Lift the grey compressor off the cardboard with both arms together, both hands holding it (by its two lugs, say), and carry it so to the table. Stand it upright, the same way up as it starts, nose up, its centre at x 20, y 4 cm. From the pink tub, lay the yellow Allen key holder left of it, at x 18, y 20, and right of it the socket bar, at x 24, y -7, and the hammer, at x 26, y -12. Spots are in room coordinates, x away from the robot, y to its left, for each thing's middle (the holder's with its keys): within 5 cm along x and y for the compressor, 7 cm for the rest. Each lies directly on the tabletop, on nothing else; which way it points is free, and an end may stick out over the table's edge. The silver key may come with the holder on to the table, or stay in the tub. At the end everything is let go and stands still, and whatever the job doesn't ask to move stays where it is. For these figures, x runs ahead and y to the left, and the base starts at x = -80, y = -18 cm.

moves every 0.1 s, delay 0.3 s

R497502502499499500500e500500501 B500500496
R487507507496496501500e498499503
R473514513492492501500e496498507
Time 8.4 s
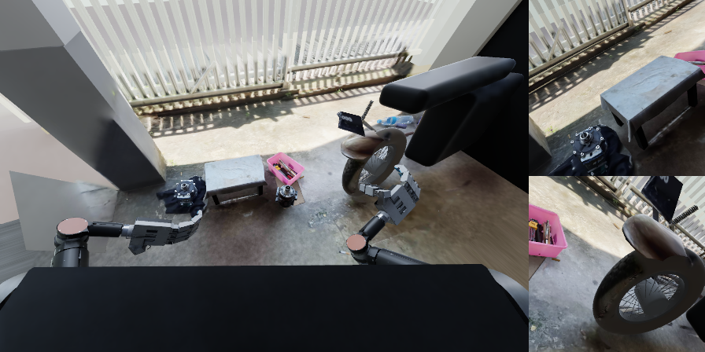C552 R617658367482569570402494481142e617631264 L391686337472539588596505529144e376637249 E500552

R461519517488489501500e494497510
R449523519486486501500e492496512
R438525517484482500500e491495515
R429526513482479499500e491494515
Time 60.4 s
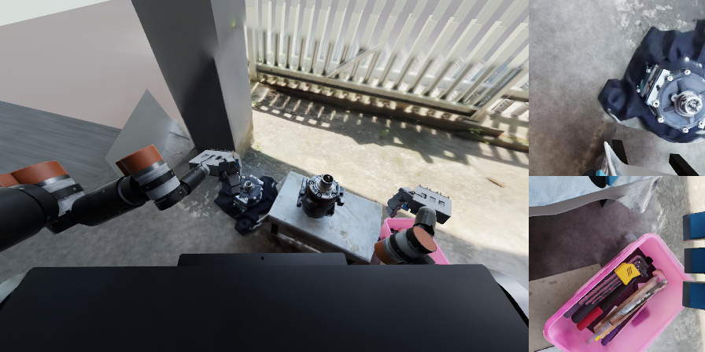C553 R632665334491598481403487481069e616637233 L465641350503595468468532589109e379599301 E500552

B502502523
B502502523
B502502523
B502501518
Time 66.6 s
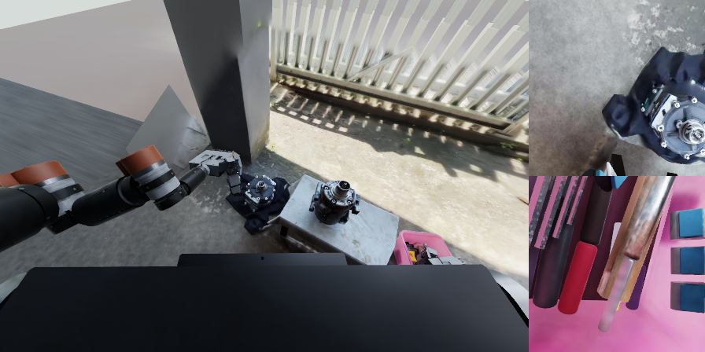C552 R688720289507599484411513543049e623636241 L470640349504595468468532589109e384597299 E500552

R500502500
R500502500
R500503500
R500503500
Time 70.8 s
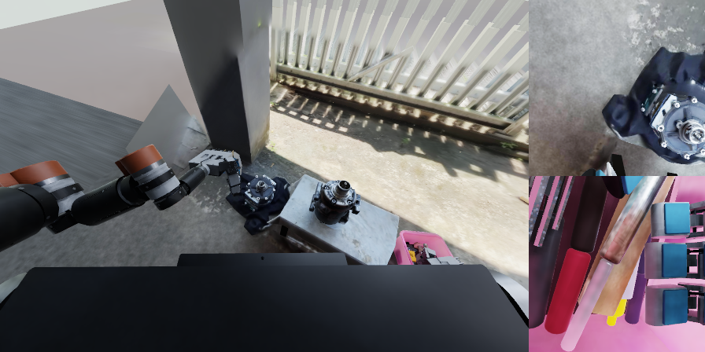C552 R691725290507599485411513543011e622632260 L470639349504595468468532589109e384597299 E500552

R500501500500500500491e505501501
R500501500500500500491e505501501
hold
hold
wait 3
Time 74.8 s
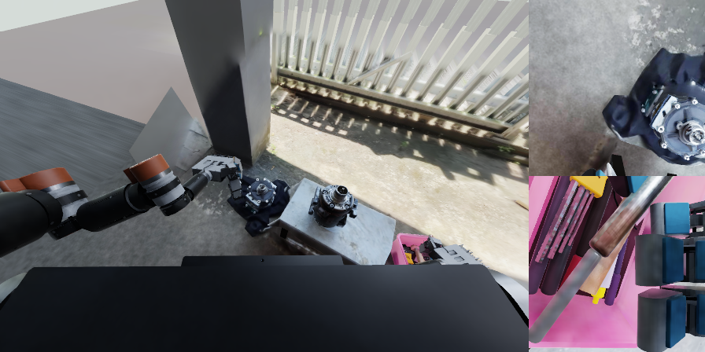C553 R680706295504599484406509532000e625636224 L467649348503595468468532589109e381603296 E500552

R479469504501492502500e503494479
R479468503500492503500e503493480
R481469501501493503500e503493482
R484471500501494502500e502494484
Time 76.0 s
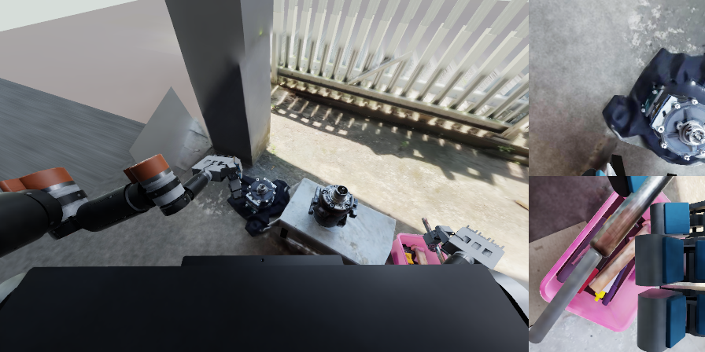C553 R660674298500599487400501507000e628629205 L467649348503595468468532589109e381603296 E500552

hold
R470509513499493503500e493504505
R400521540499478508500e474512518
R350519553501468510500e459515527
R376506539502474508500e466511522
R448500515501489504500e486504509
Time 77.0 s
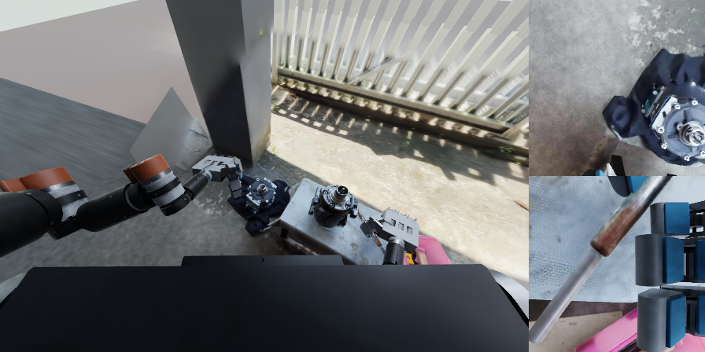C553 R608680316493599486406489468000e614634214 L467649348504595468468532589109e381603296 E500552

hold
R500503501500500499500
R500505501500500498500
R500505500501500498500
R500504500
R500504500
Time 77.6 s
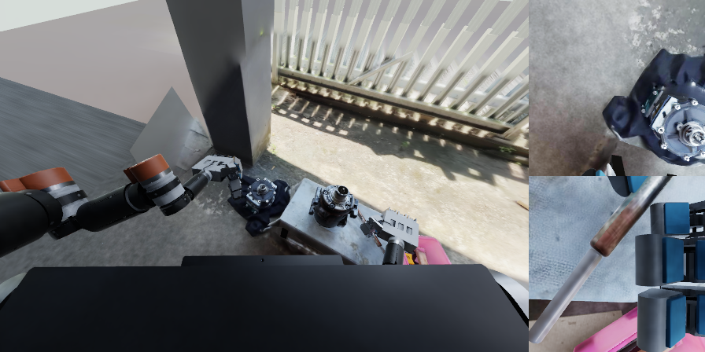C553 R609681316494599486406490468000e614634214 L467649348503595468468532589109e381603296 E500552

R500504501500500499500
R500504501
R500504500500500499500e505501506
R500503500e505501506
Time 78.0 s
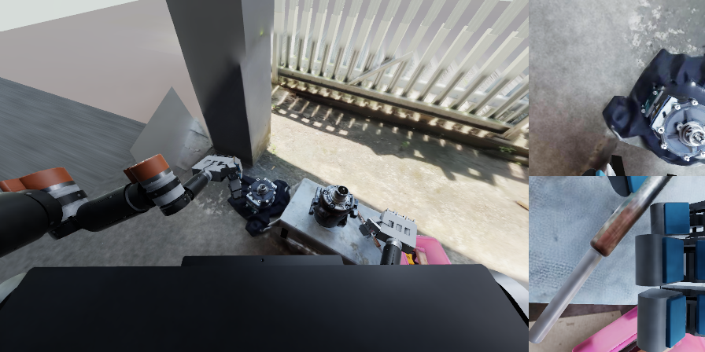C553 R609682316496599486406492468000e614634215 L467649348503595468468532589109e381603296 E500552

R500502501500500499500
R500503500
R499503500501500499500
R500502500
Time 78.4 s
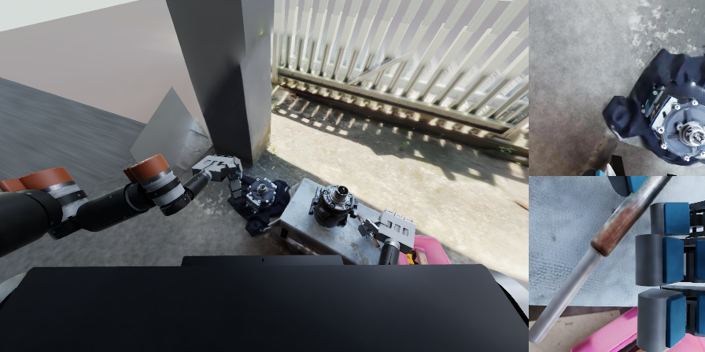C553 R609684316497599486406493468000e616634216 L467649348503595468468532589109e381603296 E500552

R500502500
R500502500500500500514
R500503500500500500506
R500503500
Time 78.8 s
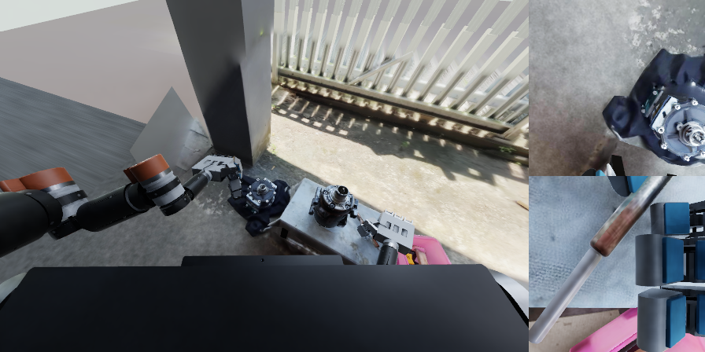C553 R609685316498599487405494468000e615635216 L467649348503595468468532589109e381603296 E500552

R500502500
R500502501500500499505
R500500500500500500505
R500500500500500500505
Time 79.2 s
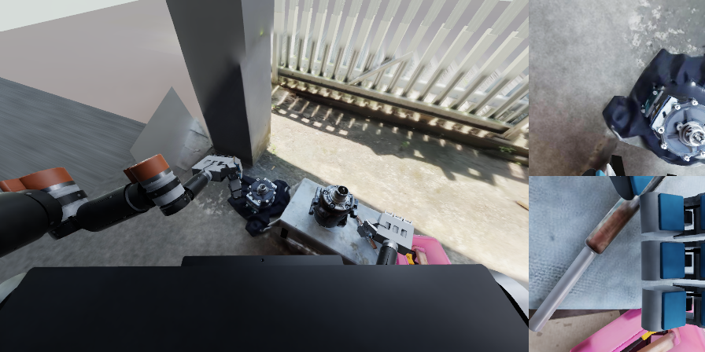C553 R609686316498599487405494468001e615635217 L467649348503595468468532589109e381603296 E500552

hold
hold
hold
hold
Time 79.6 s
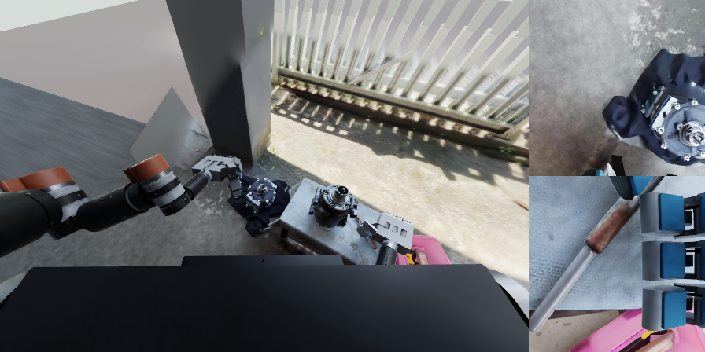C553 R609686316499599487405495468001e615635217 L467649348503595468468532589109e381603296 E500552

R500497500
R500493500
R500490500500500500517
R500488500500500500517
R500490500500500500507
R500491500500500500540
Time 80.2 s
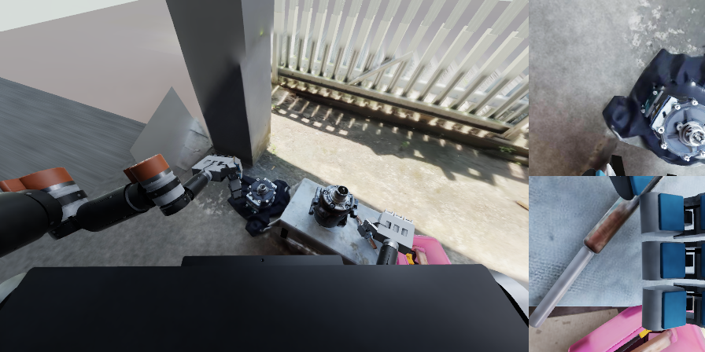C553 R609683316499599487405495468006e615635217 L467649348503595468468532589109e381603296 E500552

R501490499500500500540
R502492498500500500540
R502494498500500500537
R502495498500500500540
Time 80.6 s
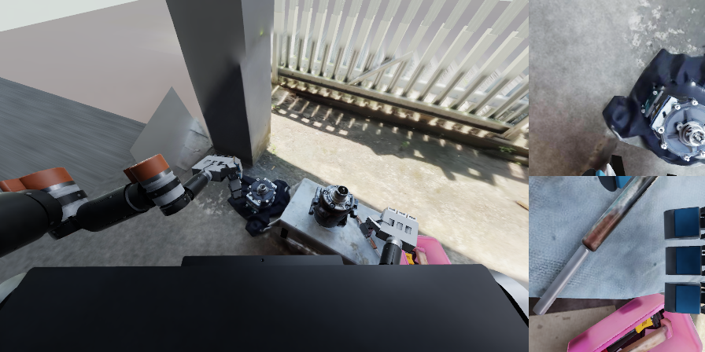C553 R609678316499599487405495468047e615634216 L467649348503595468468532589109e381603296 E500552

R503495498500500500539e506500501
R503497498500500500539e506500501
R501498499500500500523
R500499499500500500508
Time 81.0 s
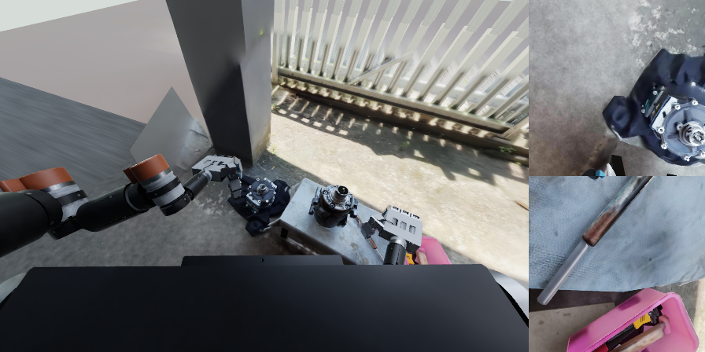C553 R610675315499599487405495468109e616634215 L467649348503595468468532589109e381603296 E500552

hold
hold
hold
R507502497e505499496
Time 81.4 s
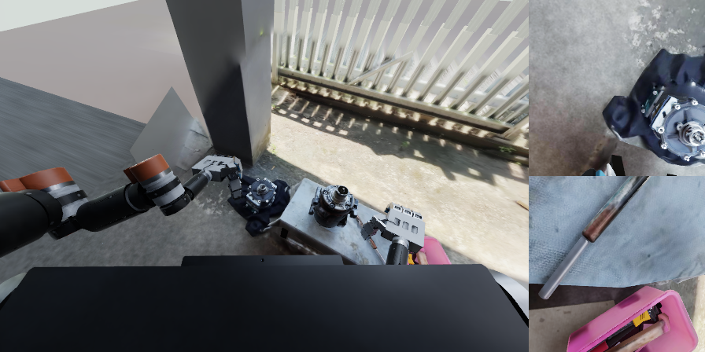C553 R610675315499599487405495468139e618633214 L467649348503595468468532589109e381603296 E500552

R524504490498498498500e519494486
R542503481496495496500e536486474
R554499474496492495500e548475466
R556491473496490494500e554466464
R550483476495488493500e553460470
R538480482496487494500e547458477
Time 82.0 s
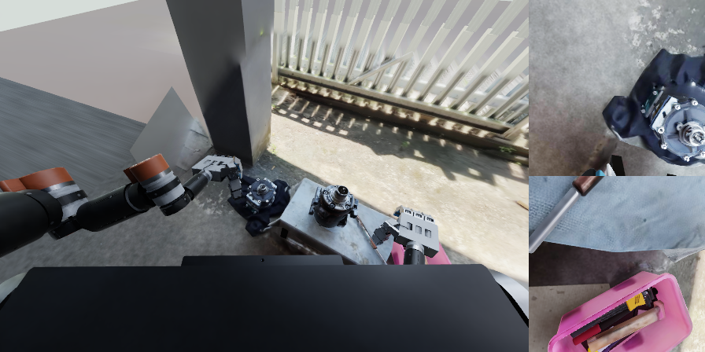C553 R623675309503599484407497462139e628629207 L467649348503595468468532589109e381603296 E500552

R525481487497489496500e536464484
R513487493497493497500e522477492
R505495497499497498500e508492498
hold
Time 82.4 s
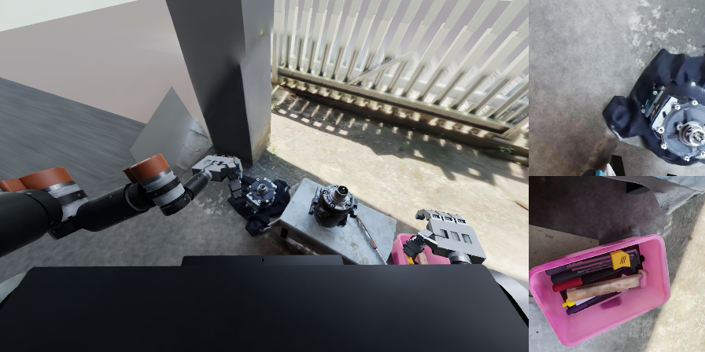C553 R641668300514597480416502446139e648613195 L467649348503595468468532589109e381603296 E500552

hold
hold
hold
R500505502499498500500e502500502
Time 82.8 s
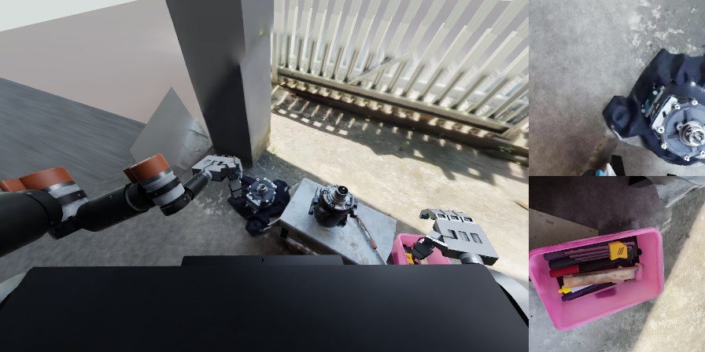C553 R643665299518596480418503442139e653608194 L467649348503595468468532589109e381603296 E500552

R502516504497493498500e509498506
R507530504493487496500e516494511
R516542500488484494500e522490515
R529548493485484493500e525487518
R542548484482486493500e525484518
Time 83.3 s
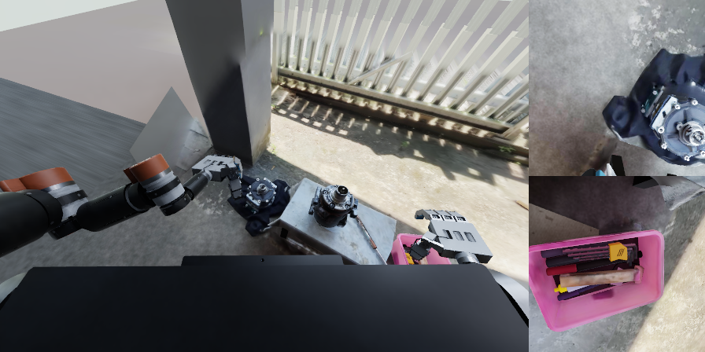C553 R644671300521595477424501436139e656607196 L467649348503595468468532589109e381603296 E500552

R554541477481490493500e523483517
R557531475482494495500e520483515
R551520477485497495500e515486512
R534509485491499496500e508492507
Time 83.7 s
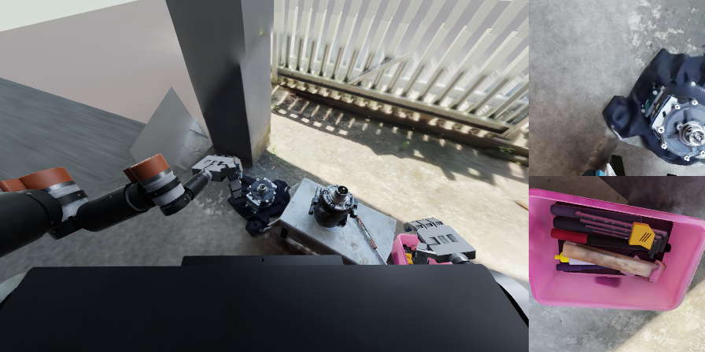C553 R658692295536585461440489421140e666601203 L467649348503595468468532589109e381603296 E500552

R512503495497500499500e503497502
R502500500
hold
hold
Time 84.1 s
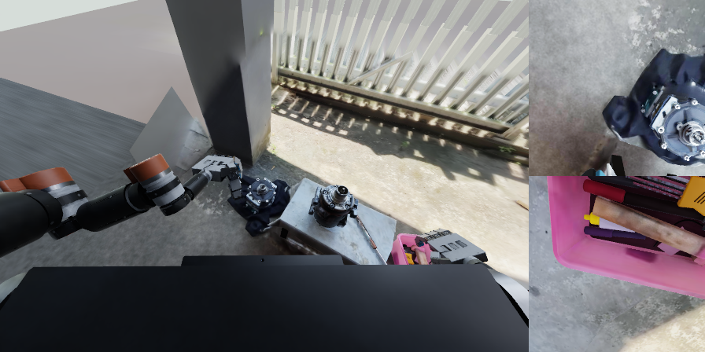C553 R675699287542574448442477422140e672596207 L467649348503595468468532589109e381603296 E500552

hold
R500507499
R500513498
R500514498
R500511499
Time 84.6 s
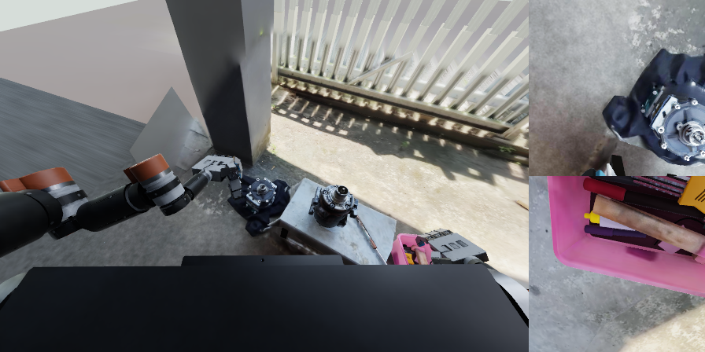C553 R675700287542574447442477422140e672596208 L467649348503595468468532589109e381603296 E500552

R500511499
R500513499
R500513499
R500513498
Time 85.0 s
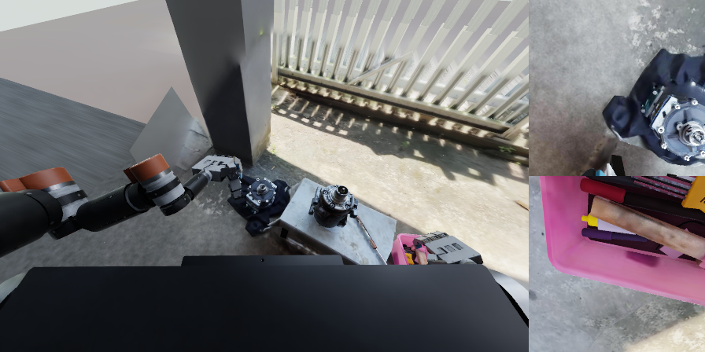C553 R675705286542574447442477422140e671599209 L467649348503595468468532589109e381603296 E500552

R500514498
R500514499500501499500
R499511499
R498512499
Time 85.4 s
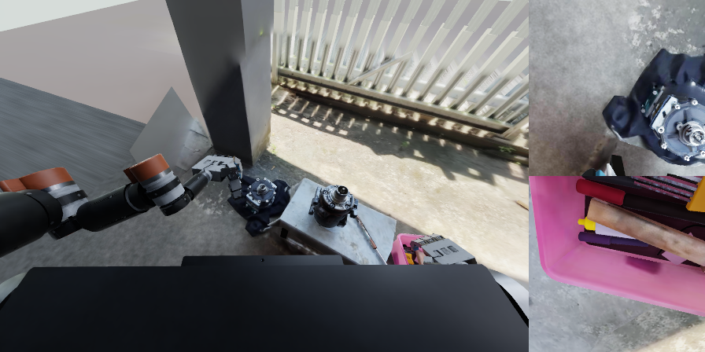C553 R675711285542574447442477422140e670602211 L467649348503595468468532589109e381603296 E500552

R500514499
R500509500
R500507500
R500508500
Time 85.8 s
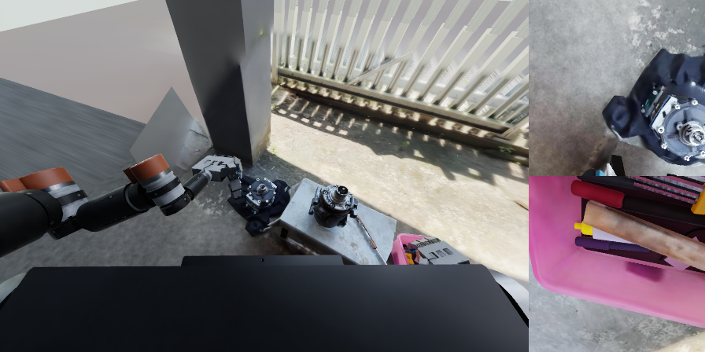C553 R675716285542574447441478422140e668605213 L467649348503595468468532589109e381603296 E500552

R500507499
R499506497
R499504492
R498503488
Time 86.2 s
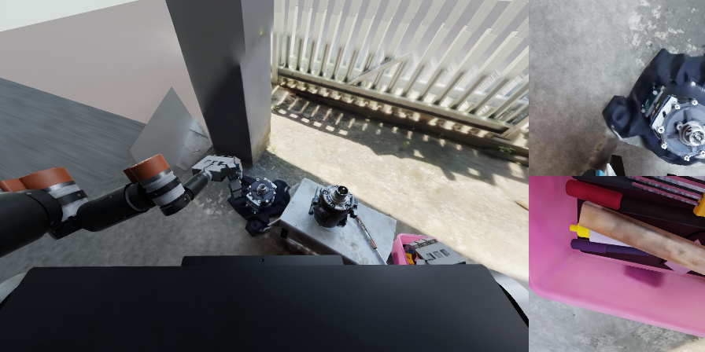C553 R675719285542574447441478422140e667607215 L467649348503595468468532589109e381603296 E500552

R498504487
R498503487
R497503486
R498503488
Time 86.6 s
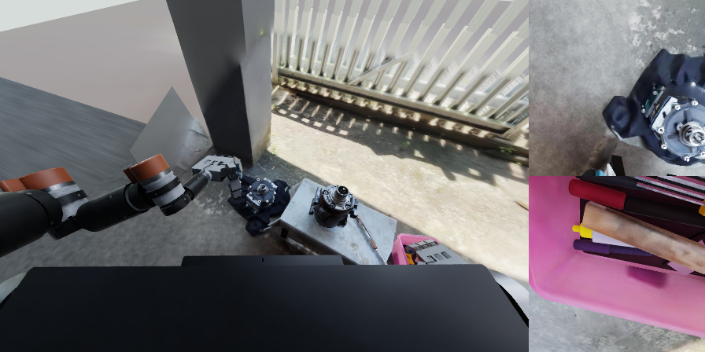C553 R675720282542574448441479422142e667606214 L467649348503595468468532589109e381603296 E500552

R500500500500500500500 B500500500
R500500500500500500500
R501502502
R500501503
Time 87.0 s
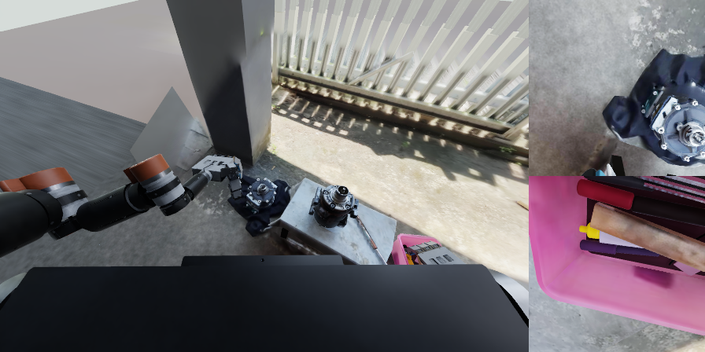C553 R675719281543574448441479422142e667605212 L467649348503595468468532589109e381603296 E500552

hold
hold
hold
R500500503
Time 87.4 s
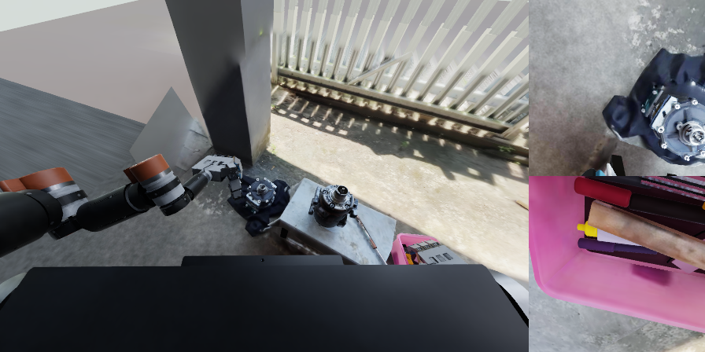C553 R675719282543574448441480422142e667606213 L467649348503595468468532589109e381603296 E500552

R499499506
R499499508499500501500
R498500509
R499502506
R499505501
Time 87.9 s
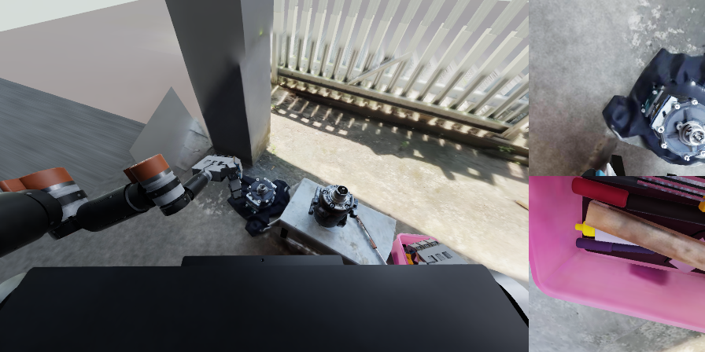C553 R675718283543574448441479422141e667606214 L467649348503595468468532589109e381603296 E500552

R499504496
R499502493
R499501491
R499500490
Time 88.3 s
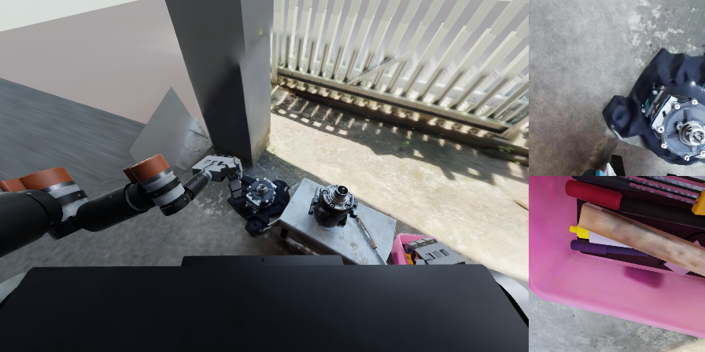C553 R675719285542574448441478422141e667607215 L467649348503595468468532589109e381603296 E500552

R499500490
R499500490
R499500489
R498500489
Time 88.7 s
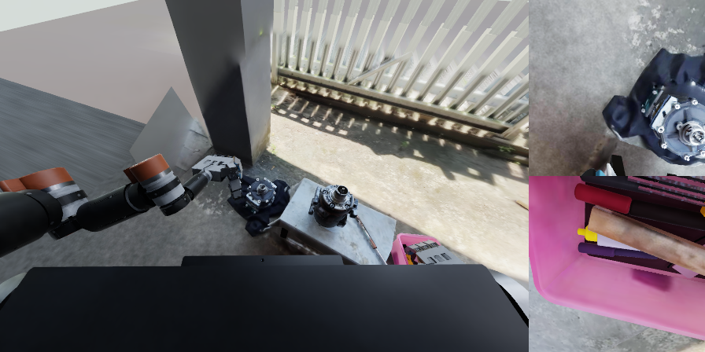C553 R674719281542574448441478422142e667606213 L467649348503595468468532589110e381603296 E500552

R499501494
R499501495
R499500493
R499500493
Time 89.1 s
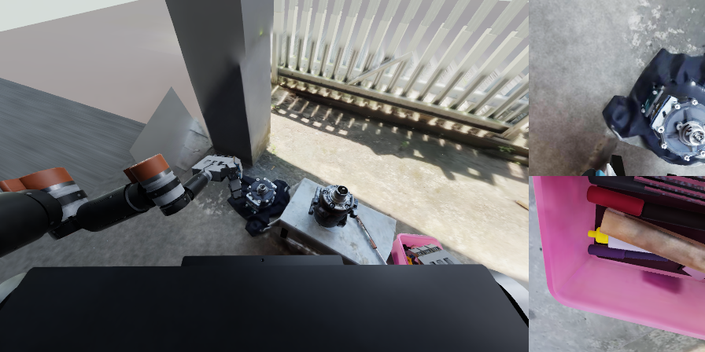C553 R674719277542574448441479422142e667605211 L467649348503595468468532589110e381603296 E500552

R499500493
R499501493
R499501494
R499500495
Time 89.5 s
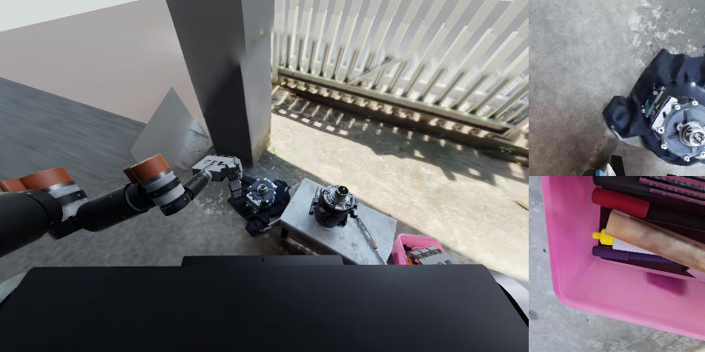C553 R673719275542574448441479422142e667604210 L467649348503595468468532589110e381603296 E500552

R499500496
R499501496
R499501496
R499500496
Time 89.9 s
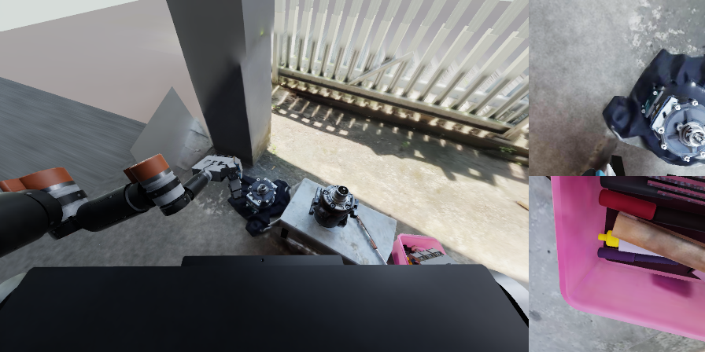C553 R673719272542574448441479422142e667603208 L467649348503595468468532589110e381603296 E500552

R500500497
R500501497
R499501498
R499498498
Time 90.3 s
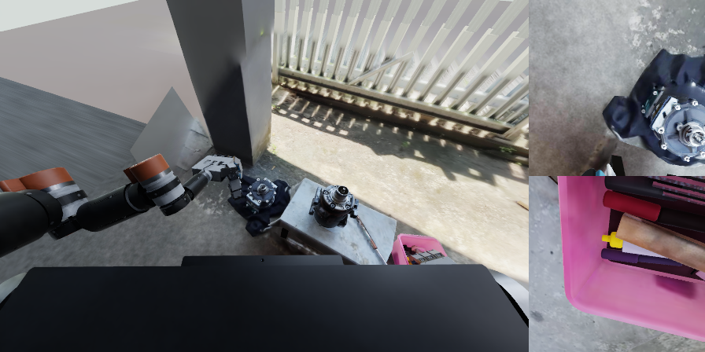C553 R673719271542574448441478422142e667603208 L467649348503595468468532589110e381603296 E500552

R499496497
R500496499
R500496501
R500498501
